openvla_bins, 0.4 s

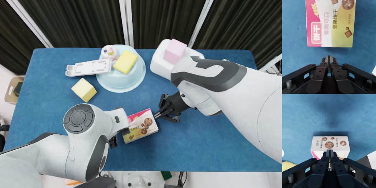R 75 88 694, -59 50 63, 36 87 -35, 1. L -112 158 677, 7 32 94, 37 87 -32, 1. Camera 754, 0 -36 -93

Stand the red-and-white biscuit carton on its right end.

120 135 137 128 128 127 0 141 125 134 128 128 128 0
